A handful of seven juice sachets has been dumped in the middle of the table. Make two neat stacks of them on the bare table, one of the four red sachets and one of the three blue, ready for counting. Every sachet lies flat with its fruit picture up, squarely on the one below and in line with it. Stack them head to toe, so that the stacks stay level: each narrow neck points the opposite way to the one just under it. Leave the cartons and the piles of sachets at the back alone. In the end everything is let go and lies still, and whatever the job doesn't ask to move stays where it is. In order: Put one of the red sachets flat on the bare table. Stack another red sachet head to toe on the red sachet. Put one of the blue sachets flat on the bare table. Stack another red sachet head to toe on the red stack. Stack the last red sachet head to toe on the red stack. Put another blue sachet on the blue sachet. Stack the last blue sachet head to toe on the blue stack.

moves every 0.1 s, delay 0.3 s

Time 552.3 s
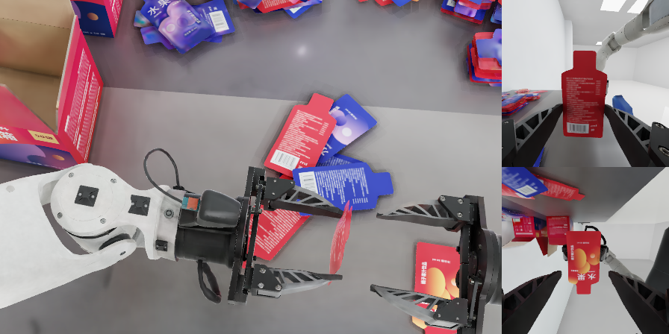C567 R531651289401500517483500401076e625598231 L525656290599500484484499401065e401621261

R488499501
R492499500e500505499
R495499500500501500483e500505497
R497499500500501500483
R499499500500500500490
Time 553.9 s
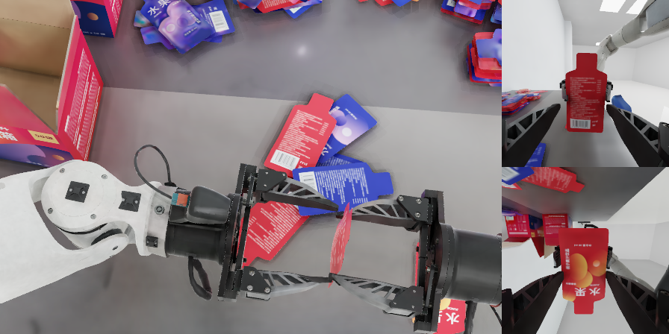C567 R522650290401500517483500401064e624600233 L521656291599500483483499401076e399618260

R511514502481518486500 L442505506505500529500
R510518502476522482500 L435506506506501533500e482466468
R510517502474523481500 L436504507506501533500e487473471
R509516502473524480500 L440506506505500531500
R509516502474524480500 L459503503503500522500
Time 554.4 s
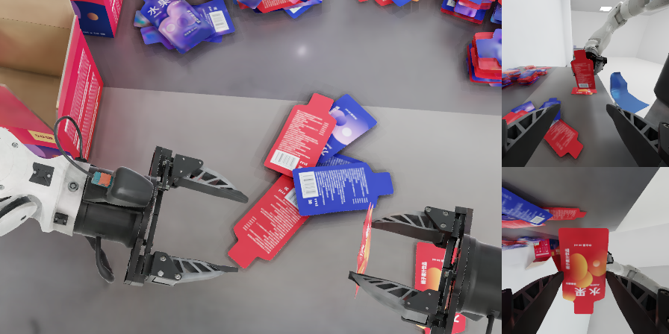C567 R529657291409523534461482410064e626596222 L494659295592536485484499401076e389604249

R508515501474523481500 L477501502502500512500
R508517502474522480500 L490501499501501505500
R507516503474521479500 L497500499
R508517503474522479500
R511519504472524477500e476514577
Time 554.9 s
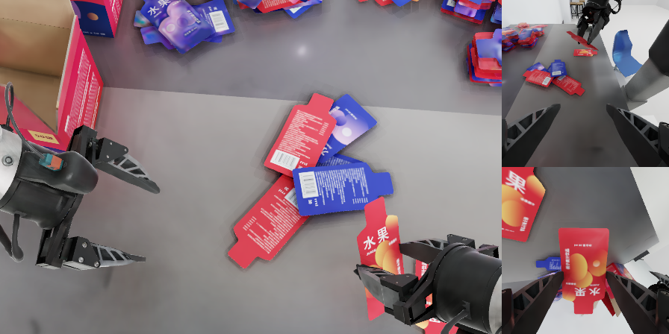C567 R536668292443569544420466450064e626593214 L472661298571570489484500401076e385595241

R511519505473523478500e469516572
R507518505475522482500
R505511505485514488500
R504505506494507494500
R502502503498503497500
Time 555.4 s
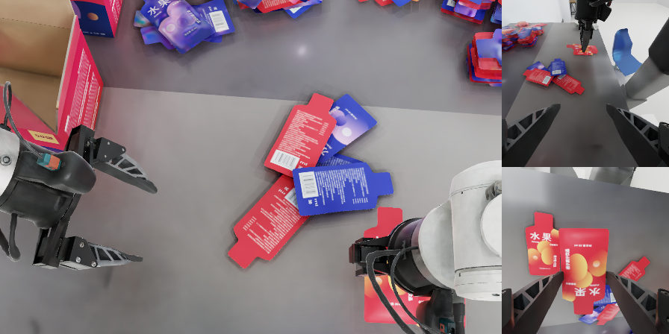C567 R542678292488598514401488502064e618597249 L471661298570570489484500401076e385595240

R501501502e498495504
Re499494502
hold
hold
hold
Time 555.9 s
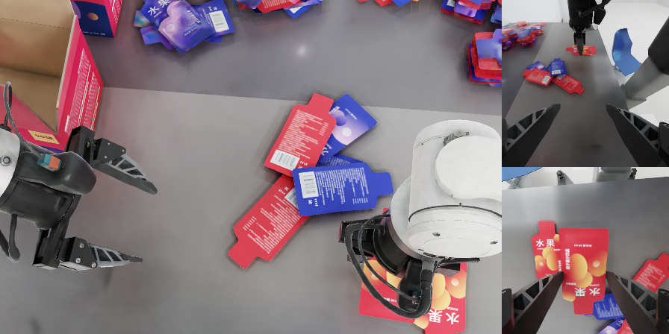C567 R543682294500600500401500516064e612598260 L471661298570571488484500401076e385595240

hold
R506503497
R513506495
R529514487
R542521480
R538521480498500500500
R527517484
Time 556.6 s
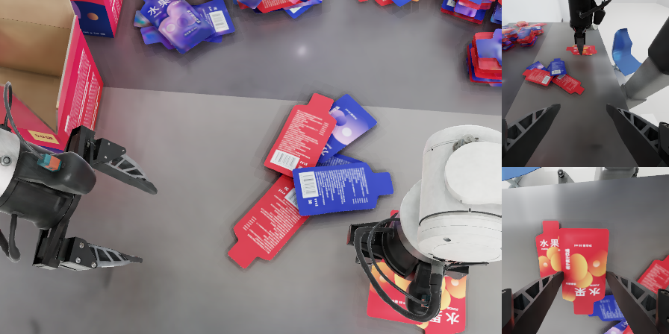C567 R547683293501600501401500516064e614598257 L471661298570571488484500401076e385595240

R514514492
R505513495
R501508498
R500503499
R500501500500500500514
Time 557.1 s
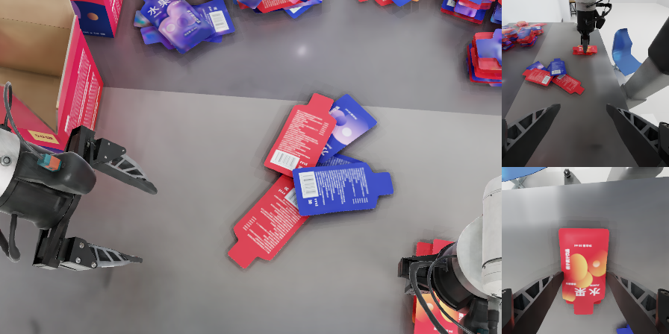C567 R561692286500600500401500516064e621598244 L471661298570571488484500401076e385595240

R500502500500500500513
R500502500500500500508
hold
hold
hold
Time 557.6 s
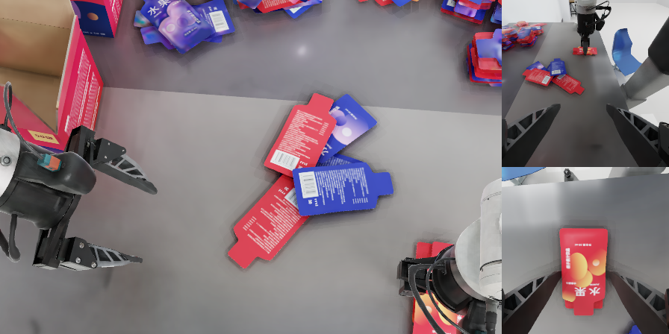C567 R561694286500600499401501516076e620599244 L471661298570571488484500401076e385595240

R500494500
R500487500
R499475502500501501500
R497468504500503501500
R488475516501514502500
R479486526501525503500
R471493535499534504500
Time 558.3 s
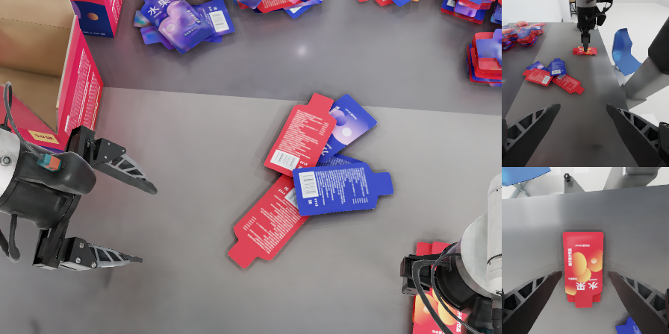C567 R560687285500600498402500518076e620597244 L471661298570571488484500401076e385595240

R466496540499540505500
R463497542499541505500
R463498541498541505500
R464497540499540505500
R466497538499539505500e474521522
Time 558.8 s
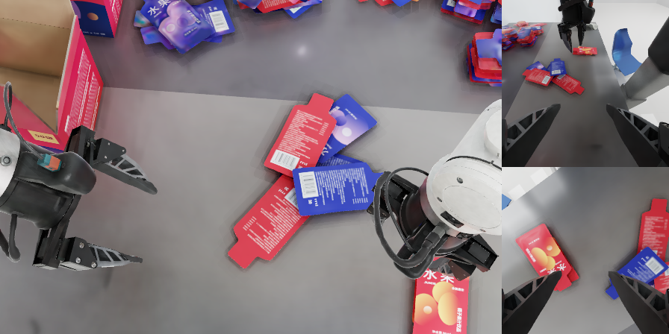C567 R547682301492600499427495568076e614598256 L471661298570571488484500401076e385595240

R475498527499528504500e481518514
R483500516499517504500
R493500507500508502500
R498499502
R499499500
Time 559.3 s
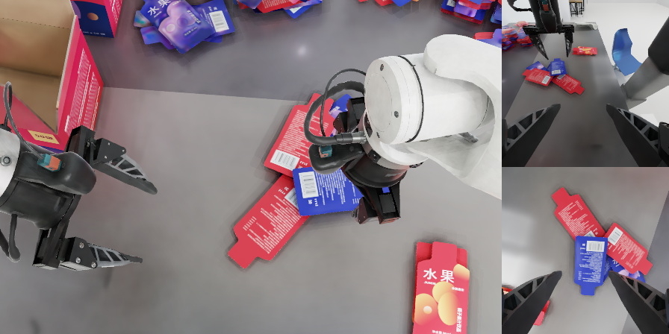C567 R532681318486599505480493598076e602605268 L471661298570571488484500401076e385595240

hold
R498505501
R497510501501499500500
R495519502503499500500
R493526502505500500500
R495524500
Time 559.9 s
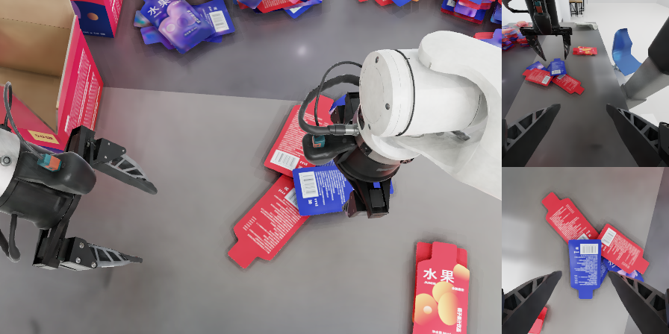C567 R530681320484599506487492599076e601607269 L471661298570571488484500401076e385595240

R497519499
R498512501
R499508500
R500504501500499500483
R500502501500499500483
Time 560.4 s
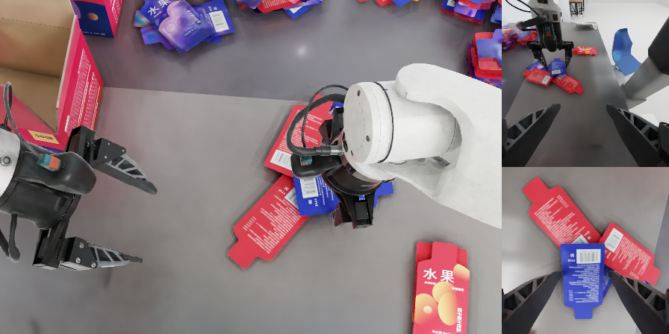C567 R528691321484598511487487598076e599612268 L471661298570571488484500401076e385595240

R500501500500500500491
hold
hold
hold
R500497500500500500506 L503500501502501499500
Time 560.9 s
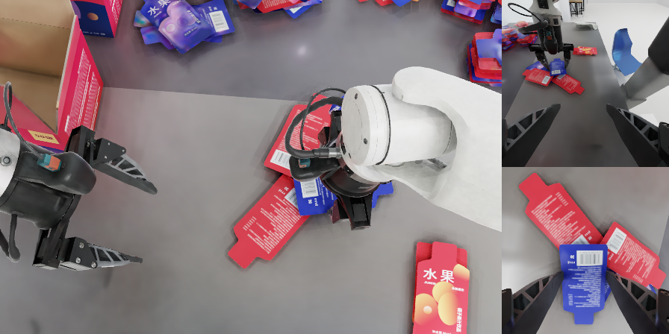C567 R528693321484598511486487598064e598613269 L471661298570571488484500401076e385595240

R501492499 L507499501505502497500
R501480499 L522498502516507490500
R502470500 L533497503525511485500
R501470499505497503500 L541496502529514482500
R502475497509494507500 L546495502532515480500
R503478489516487514500 L547495501532516479500
R503478483523481520500 L546495502532516479500
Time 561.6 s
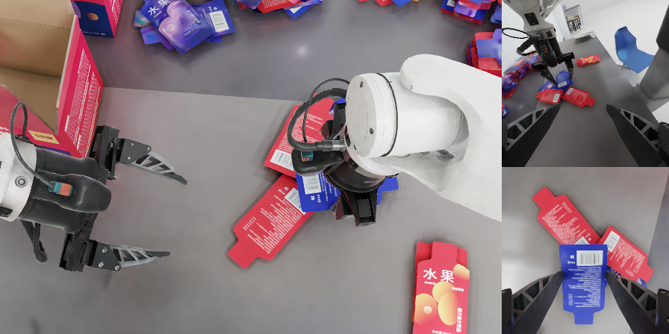C567 R528685320483598511486486598064e602610266 L482660300580560498474532409076e386597241

R504478476525478523500 L545496504532515479500
R504478474526478524500 L544497504532514479500e523549523
R506478474526479524500e524485436 L543496506531514480500e530555521
R507480474524479523500 L541496507530513480500
R507481476524479523500 L530497506522510485500
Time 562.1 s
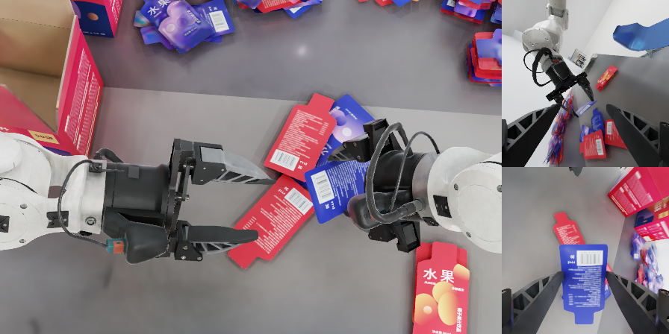C567 R528674316452581533470449581064e618607245 L504656301596528499475583450076e390608250

R509482477525479523500 L521499505515507490500
R509485477524480522500 L509500505508502495500
R509485480523481521500 L502501502
R506490486516486515500 Le498492506
R505495493510491509500 Le497490508
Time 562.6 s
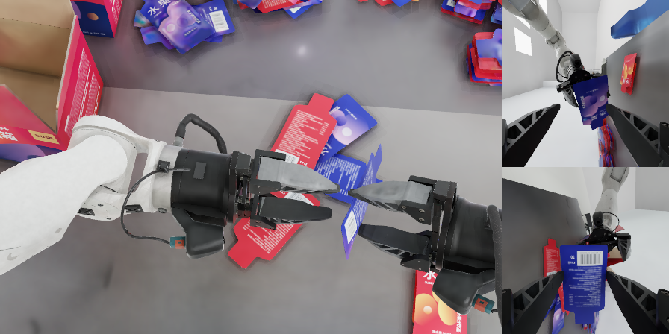C567 R529660303411530533480407529064e625602224 L523654303599501483499600499076e406630260

R502496498505496504500
hold
hold
hold
hold
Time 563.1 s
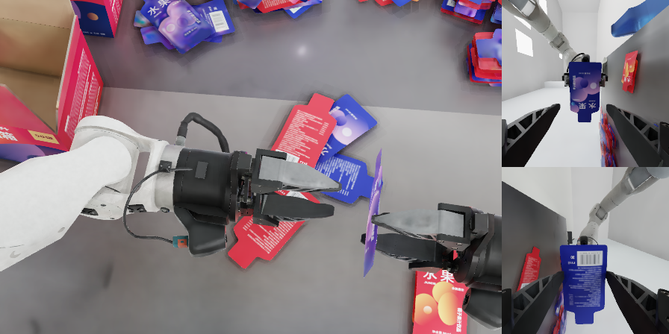C567 R531654296401501516499400500064e623608228 L524654303599500484500600500076e406629261

hold
hold
hold
hold
L505500499
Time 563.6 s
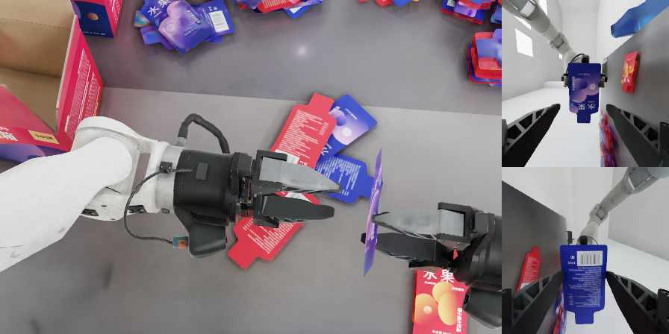C567 R531654296401501516499400500064e623608228 L524654303599500484500600500076e407629262

L510499498500501499500
L519499494500502498500
L525500493500502498500
L523501493
L517501495e508500510
L510501497e504496509
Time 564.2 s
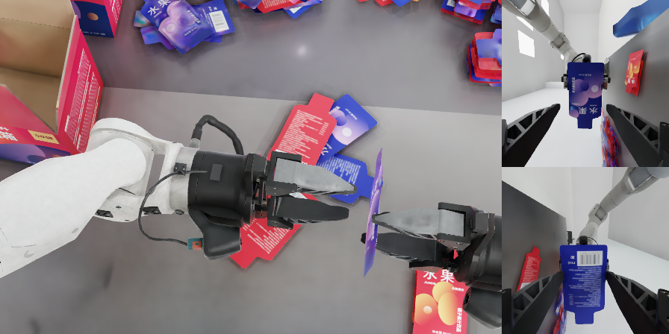C567 R531654296401501516499400500064e623608228 L529654302598498483502600500076e409630263

L507499497
L504499499500501500484
L503499499500501500484
L502500499500501500490
L501499499
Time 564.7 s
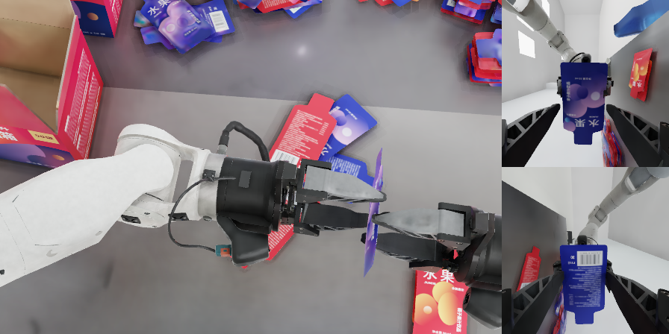C567 R531654296401501516499400500064e623608228 L535654300598497482503600500073e412631266

L501500499
hold
L501499499500500500506
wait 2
R500501500500500500514
R501501500500500500513
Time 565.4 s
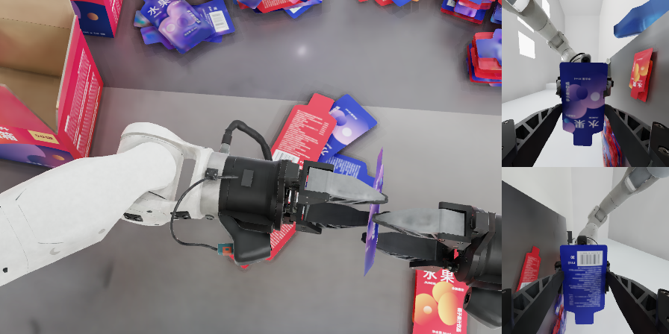C567 R531654296401501516499400500064e623608228 L536654300598497481503600500065e413631267

R507500499500500501507 L499500500
R513500498 L497501501
R525502497499501498500 L490502502
R533502496498501496500 L484502503
R531507496495503486500 L475509502501500510500e481479497
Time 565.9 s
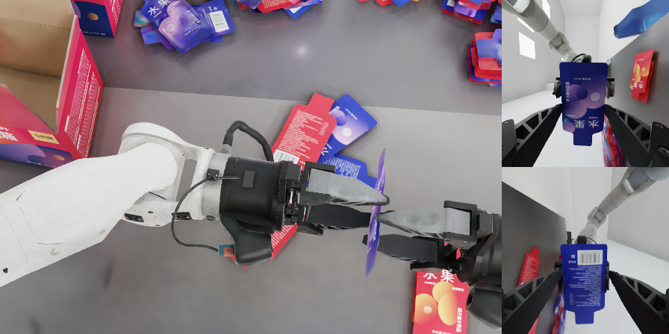C567 R532654296401500515500400500076e623608228 L536654300598497481503600500065e413631267

R525510495492504477500 L468514501503499519500e473469495
R522509492489504469500 L457519499506500530500
R522511492487505463500 L449525495506500538500
R523511490486505459500 L444525495507500541500
R526512488484505456500e500485488 L444526494507501541500
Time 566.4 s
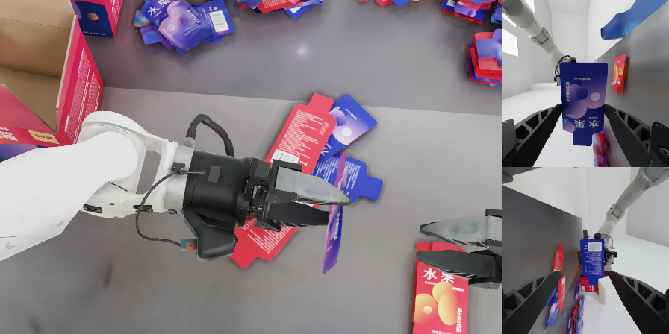C567 R545658293404521518480402509076e626599220 L526658301598511482489599502065e405624265

R525511488484505458500e500494498 L443526495508501541500
R525510486485505459500 L443525496508500541500
R518505488489503471500 L444525496507500541500
R508499491493501484500 L445525496507500540500e508505512
R500497499499499496500 L458519496505500531500e509509512
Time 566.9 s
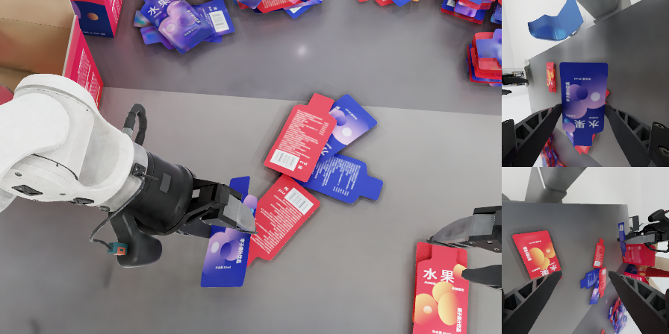C567 R557666291437576514431437534076e626590212 L493675300556582490419557514065e394606260

L471514496503500522500
L484508499502500512500
L496502500501500503500
L498500501
Le500495503
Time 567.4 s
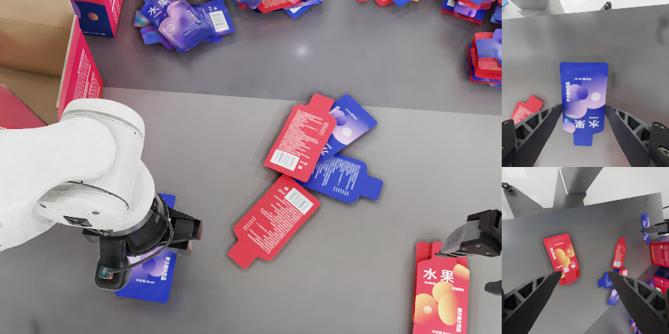C567 R560667288454588507420455540076e626591215 L470685299502600500401502517065e397606265

Le501495503
hold
hold
hold
L500502500
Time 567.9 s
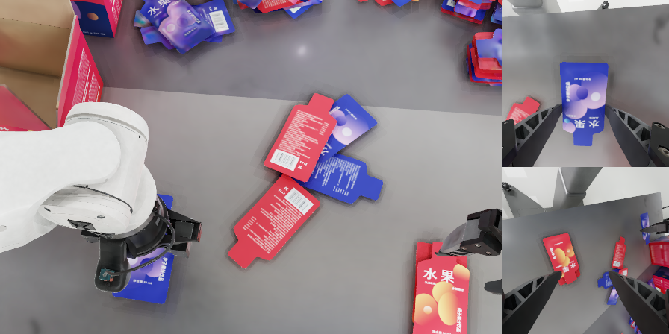C567 R560666288454588508420455540076e626591215 L470685299501600501401501517065e398605266

L500505500
L500510500
L501516499
L501515499
L500513499e503499505
L500512499e503498505
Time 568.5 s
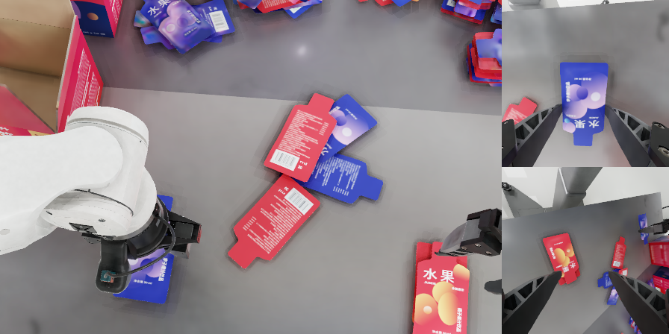C567 R560666288454588508420455540076e626591215 L470688300501600502401500517065e398606266

L500511501
L500507501
L500504499
L500502499499500500514
L500502499499500500513
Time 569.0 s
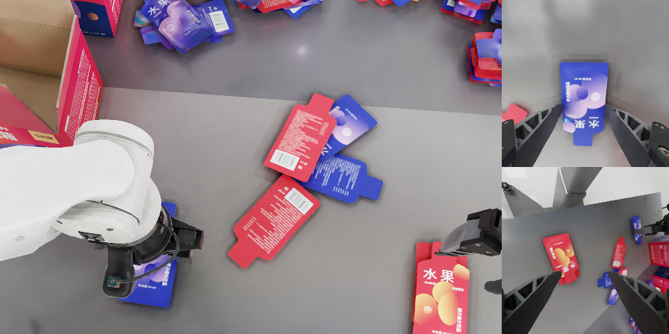C567 R560666288454588508420455540076e626591215 L470694299501600501401501516065e399607267

L500501499500500500508
hold
hold
hold
hold
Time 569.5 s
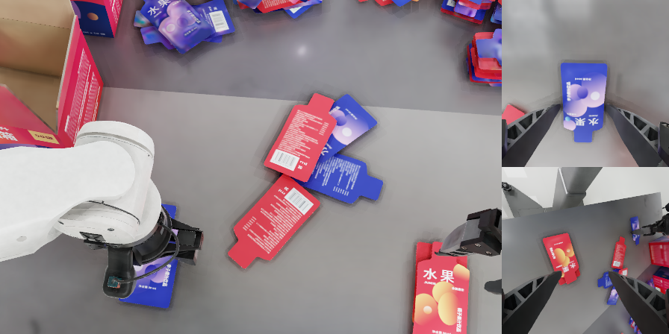C567 R560666288454588508420455540076e626591215 L470695299501600501401500516076e399607267

hold
L500494500
L500488500
L502476502500501500500
L505468503500502500500
L522476511502509501500
L538488515503515501500
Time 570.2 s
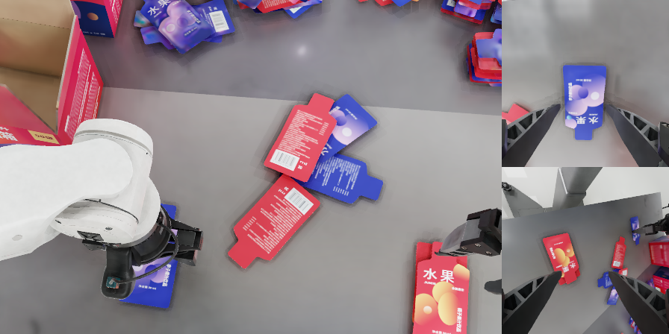C567 R560666288454588508420455540076e626591215 L470693299501600501401501516076e399606267

L553495520503520501500
L560497525503523502500e553498546
L562498526503523502500e559493542
L559499527503522502500
L544500521502516502500
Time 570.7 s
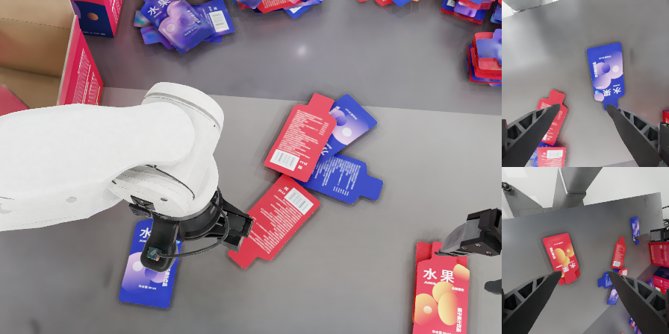C567 R560666288454588508420455540076e626591215 L484684303500600503407499536076e409605278

L529499514502510501500
L513499508501505500500e516485508
L505499503e508481506
L499499504
hold
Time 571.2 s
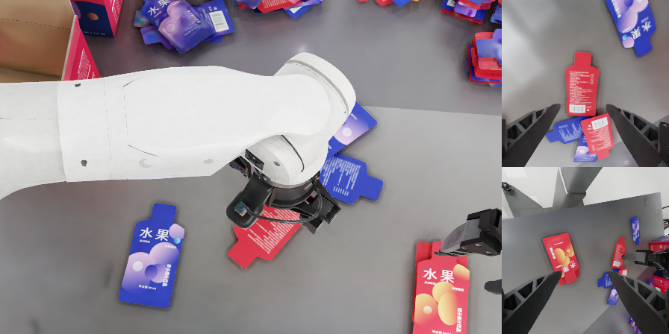C567 R560666288454588508420455540076e626591215 L512683313499600507425495566076e435604293

hold
hold
L500505500
L500510500
L501519497498501500500
L501525497497501500500e508508501
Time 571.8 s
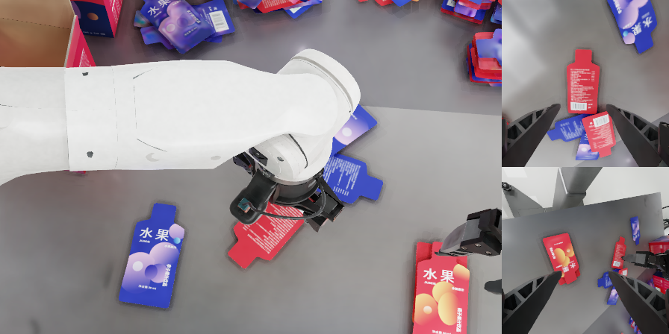C567 R560666288454588508420455540076e626591215 L512683314499600507425495566076e436599294

L500523498e507504501
L499518500
L500512500
L499508498
L500504499499500500484
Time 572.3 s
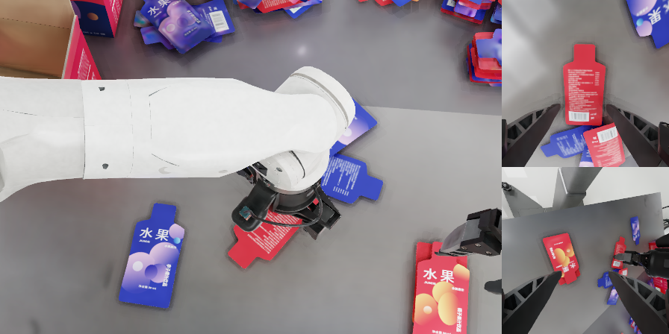C567 R560666288454588508420455540076e626591215 L513692314500600506426496567076e438602294

L500503498499500500484e504491503
L500502499500500501490e504491503
hold
hold
hold
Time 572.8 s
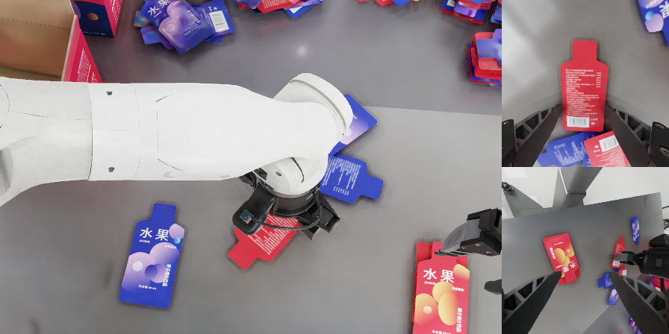C567 R560666288454588508420455540076e626591215 L513695314499600505426496567065e439603294

L499500499500500500506
hold
hold
hold
hold
R499499500502499501500 L500496500
